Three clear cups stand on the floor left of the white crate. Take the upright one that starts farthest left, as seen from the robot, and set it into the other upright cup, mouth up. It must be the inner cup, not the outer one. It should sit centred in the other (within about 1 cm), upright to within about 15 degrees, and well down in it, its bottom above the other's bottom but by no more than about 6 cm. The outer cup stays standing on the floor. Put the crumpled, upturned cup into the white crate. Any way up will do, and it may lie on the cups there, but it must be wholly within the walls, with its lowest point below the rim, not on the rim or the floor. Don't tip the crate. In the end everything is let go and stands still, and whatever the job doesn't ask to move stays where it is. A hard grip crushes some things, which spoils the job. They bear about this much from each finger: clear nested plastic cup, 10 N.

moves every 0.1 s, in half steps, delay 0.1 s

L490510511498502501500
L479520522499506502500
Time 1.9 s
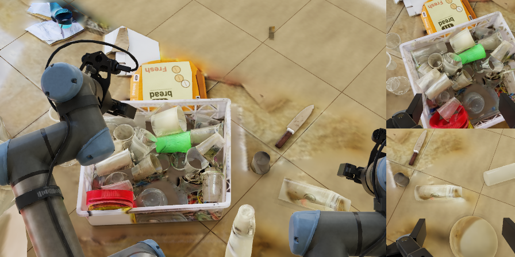C556 R600761394514588545594502467088 L454762443516588544595499468088

L454546547493514506500
L438562564492522508500
L418582581485532514500
L411584587484540517500
L408590592480546520500
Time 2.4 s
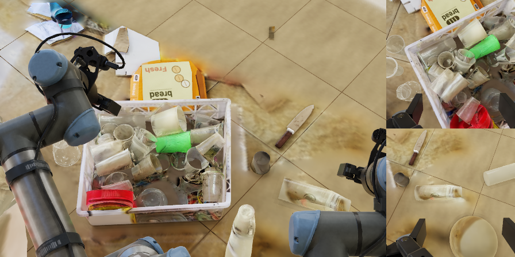C556 R600761394514588545594502467088 L442774455517592536589502454088

L408590592480548520500
L408590592481550522500
L408590592479552522500
L408590592479550522500
L408592592480548520500
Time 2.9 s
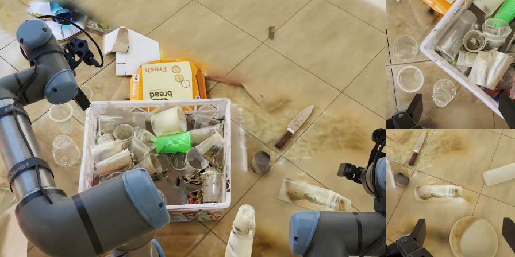C556 R600761394514588545594502467088 L421794476511598515564505423088

L411596589484542517500
L415602588486540516500
L430606574488526511500
L441606561492518508500
L466586536497506503500
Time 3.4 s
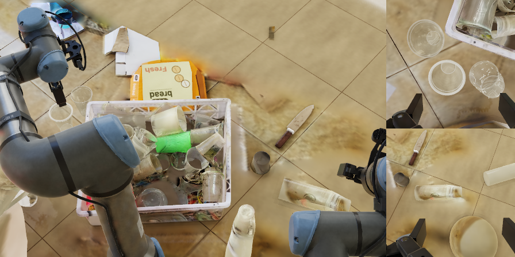C556 R600761394514588545594502467088 L403817495501600501538501408088

L480564520
L495532503
L498516501
hold
hold
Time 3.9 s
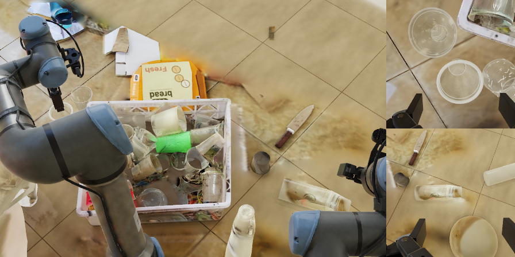C556 R600761394514588545594502467088 L399827498500600500536500407088

hold
L501516498
L501528496
L500554494
L499570496
L499570498
L500556500
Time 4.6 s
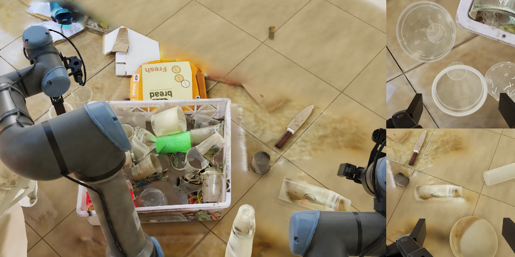C556 R600761394514588545594502467088 L399837497500600500536500407088

L500540500
L502534499
L500520500500500500480
L500510500500500500480
L500502500500500500481
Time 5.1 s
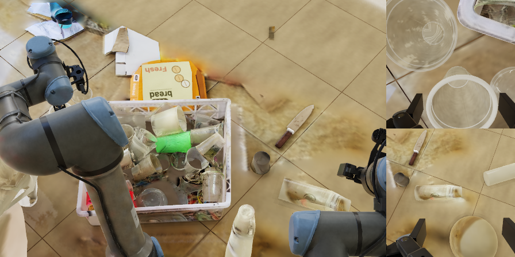C556 R600761394514588545594502467088 L399845497500600500536500407079

hold
hold
hold
L500488500
L500476500
L500444500
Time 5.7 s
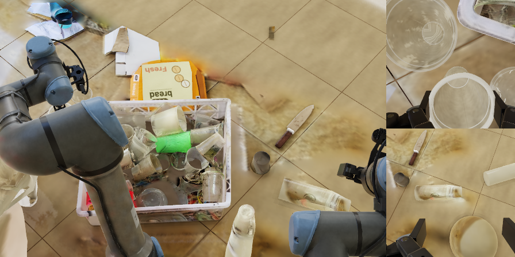C556 R600761394514588545594502467088 L399845497500600500536500407068

L501420502
L501386502
L501370502
L506370509
L512384515
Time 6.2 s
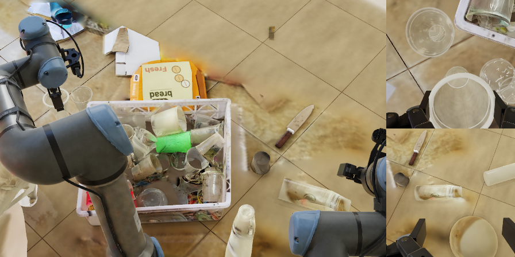C556 R600761394514588545594502467088 L399824497500600500536500407068

L520424522
L521454526
L515484517
L506494509
hold
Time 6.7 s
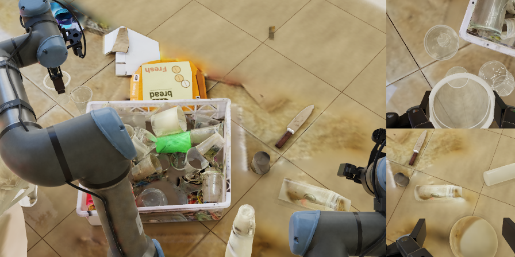C556 R600761394514588545594502467088 L403811501500600500536500407068

hold
L511498512
L520498522
L538500544
L548502556
L550520557
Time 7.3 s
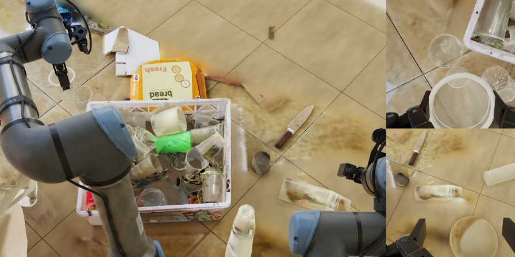C556 R600761394514588545594502467088 L407811506500600500536500407068

L539538546
L521562524
L507570513
L500576500
L500572500
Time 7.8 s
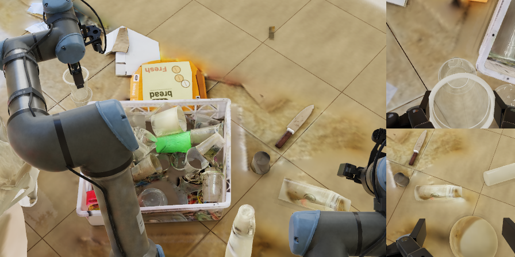C556 R600761394514588545594502467088 L414822514500600500536500407068

L502558499
L500546500
L500536500
L500534500
L500522500500500500520
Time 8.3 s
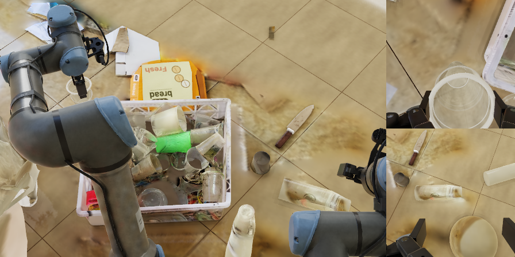C556 R600761394514588545594502467088 L414833514500600500536500407068

L500510500500500500520
L500502500500500500519
L500502500500500500506
hold
hold
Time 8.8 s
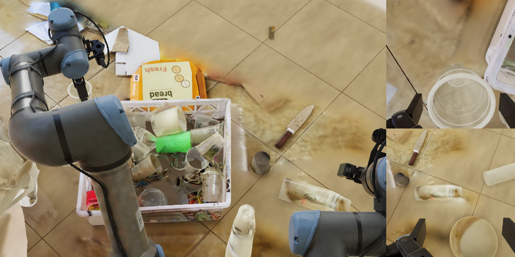C556 R600761394514588545594502467088 L414835514500600500536500407088

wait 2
L500482500
L500466500
L497424490
L495394483
L481410433
L469450388
L461490351
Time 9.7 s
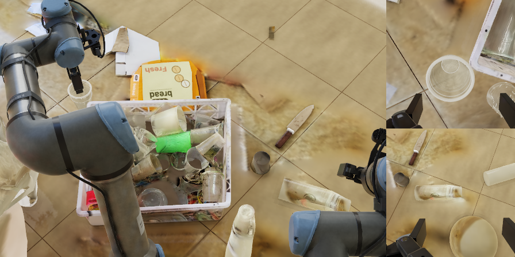C556 R600761394514588545594502467088 L412820507500600500536500407088

L461496351
L464508363
L467514374
L479526421
L487534456
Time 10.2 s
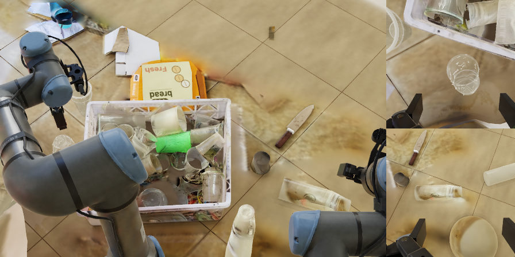C556 R600761394514588545594502467088 L405822476500600500536500407088

L496524491
L497512495
hold
hold
L500518500
L502536499
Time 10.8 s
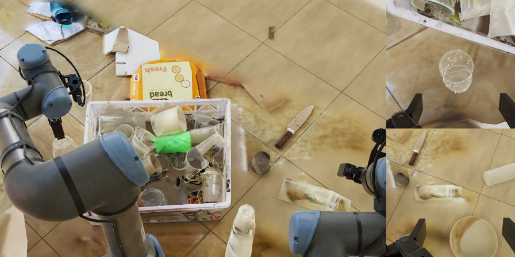C556 R600761394514588545594502467088 L403826472500600500536500407088

L501572498
L502594499
L500594500
L500576500
L500554500
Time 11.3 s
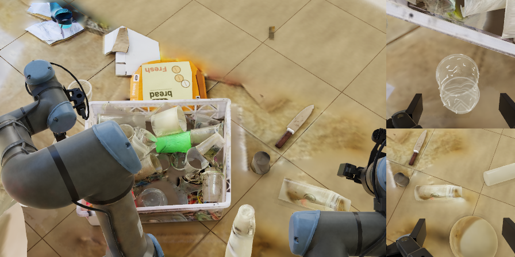C556 R600761394514588545594502467088 L403842472500600500536500407088

L502546499
L500526500500500500460
L502512499500500500460
L500500500500500500460
L500500500500500500460
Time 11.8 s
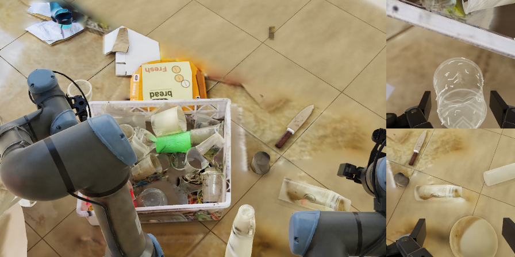C556 R600761394514588545594502467088 L403849472500600500536500407064

L500500500499500498472
L502500499499500498473
L502500499500500500473
L501486498
L499470498
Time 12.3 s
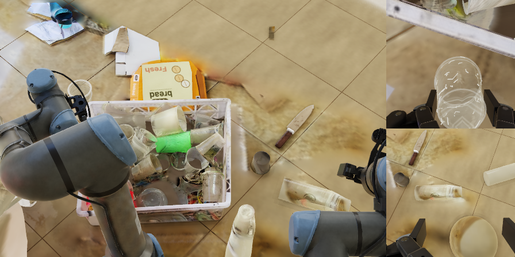C556 R600761394514588545594502467088 L404849472500600500536500407057

L500428500
L499400502
L499368502
L500358500
L519354493
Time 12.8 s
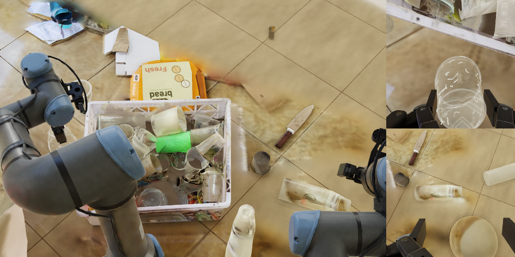C556 R600761394514588545594502467088 L404831472500600500536500407057

L541362483
L587412467500494500490
L615454458500486500490
L639492447500478500490
L639496447500476500490
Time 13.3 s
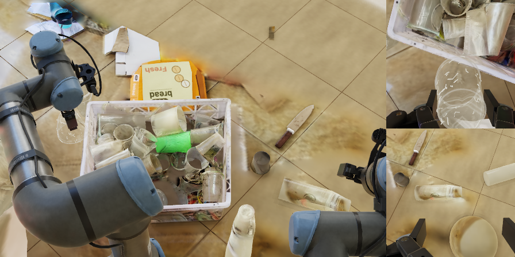C556 R600761394514588545594502467088 L419809466500600500541500409057

L641502445500474500490
L639504447500472500490
L641504445500470500490
L639504447500470500490
L641502445500470500490
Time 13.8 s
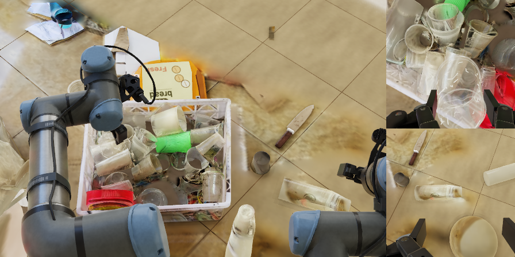C556 R600761394514588545594502467088 L451810454500600500560500420057

L639502447500470500490
L641502445500474500490
L639504446500476500490
L628508450500482500490
L615514456500486500490
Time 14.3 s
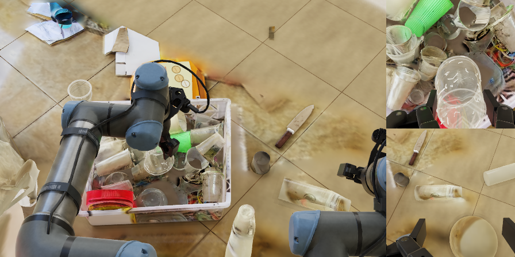C556 R600761394514588545594502467088 L482811442501600500576500435057

L575524472
L545530484
L513522495
L507510496
hold
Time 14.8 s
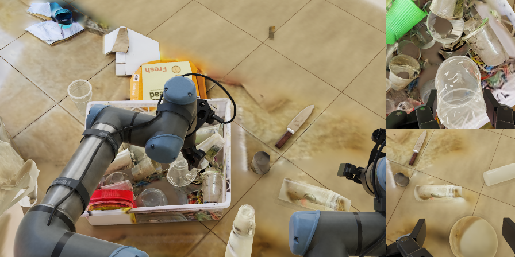C556 R600761394514588545594502467088 L496816437501600500578500438057

hold
L500514500
L500528500
L500558500
L500576500
L499592498
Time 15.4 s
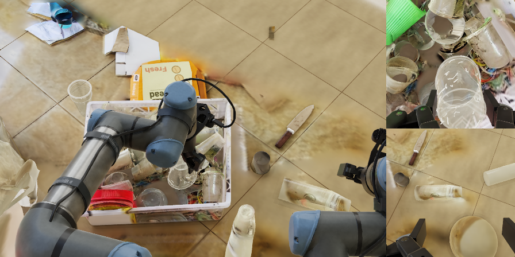C556 R600761394514588545594502467088 L496822437501600500578500438057

L499594498
L500580500
L500566500
L500546500
L499540498
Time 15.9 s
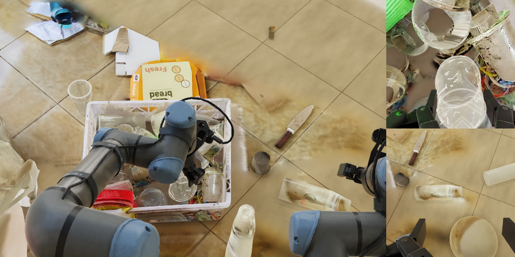C556 R600761394514588545594502467088 L496840437501600500578500438056

L500532500
L500530500
L500518500
L500508500
hold
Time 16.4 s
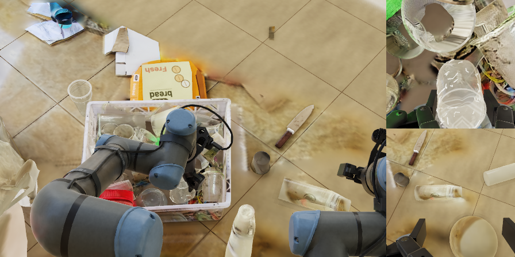C556 R600761394514588545594502467088 L496847437501600500578500438056

hold
L500500500500500500520
L500500500500500500520
L500490500500500500520
L500482500500500500512
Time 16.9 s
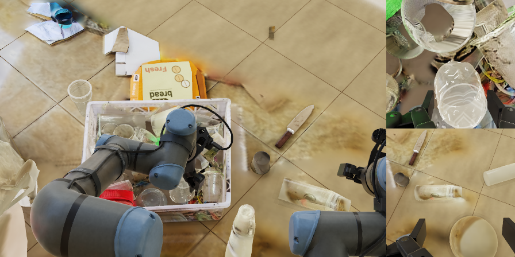C556 R600761394514588545594502467088 L496847437500600500578500438070

L500456500
L501438502
L501398502502500499512
L501374502502500499512
L501362502502500501512
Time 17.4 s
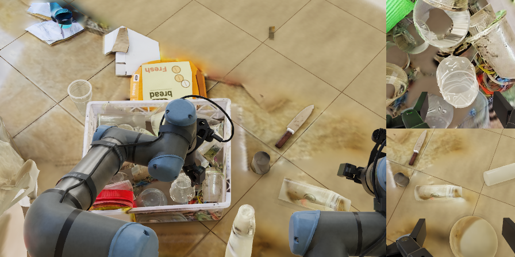C556 R600761394514588545594502467088 L496833437501600500578499438082

L501370502
L500404500
L500430500
L499470498
L500484500
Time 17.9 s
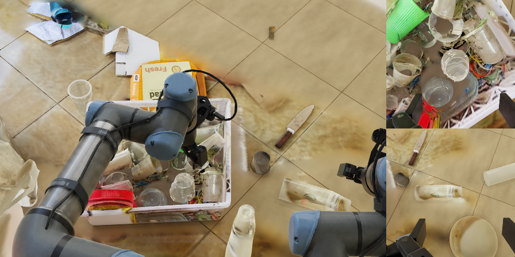C556 R600761394514588545594502467088 L496811437500600500578500438088

hold
hold
hold
hold
hold
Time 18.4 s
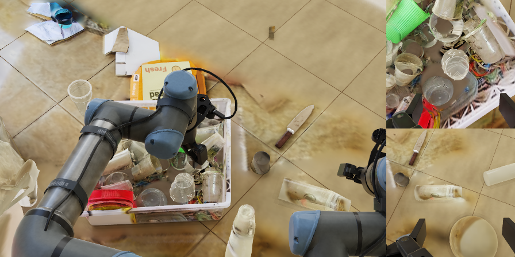C556 R600761394514588545594502467088 L496810437500600501578500438088

hold
hold
hold
hold
hold
